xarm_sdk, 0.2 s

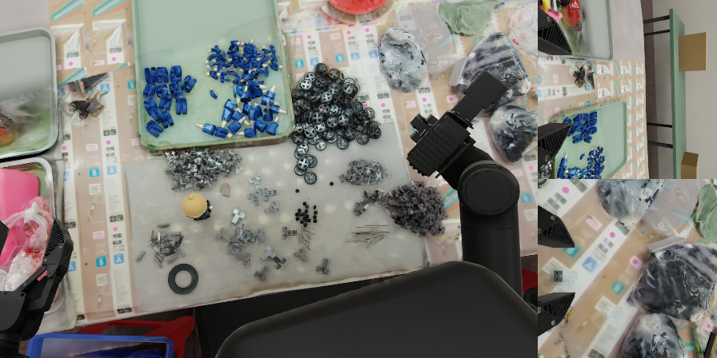R 360 -356 58, 32 -40 -86, -80 -60 -2, 52. L 291 357 265, 92 -14 -36, -15 -99 0, 78. Camera 157 35 853, 22 -4 -97, -20 -98 0
right.set_servo_cartesian([360.2, -355.7, 58.2, -178.9, -30.5, -53.6])
right.set_gripper_position(412)
left.set_servo_cartesian([290.8, 357.3, 264.6, 179.8, -68.8, -8.3])
left.set_gripper_position(611)

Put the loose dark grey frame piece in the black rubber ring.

right.set_servo_cartesian([358.6, -356.1, 47.7, -180.0, -30.0, -54.0])
right.set_gripper_position(409)
left.set_servo_cartesian([292.0, 359.7, 268.8, 179.7, -68.3, -9.8])
left.set_gripper_position(617)
